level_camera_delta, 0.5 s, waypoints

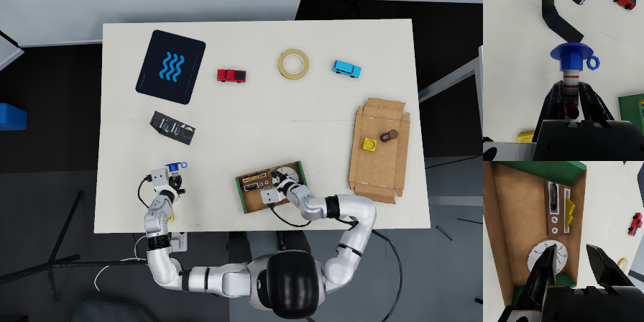R 110 1141 62, -38 86 35, -26 -46 85, 44. L -225 1133 67, 10 78 62, 95 -26 17, 22. Camera 1222, 0 99 11, 100 0 0

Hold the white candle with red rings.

R529469509569495520500 L670428535507563474478
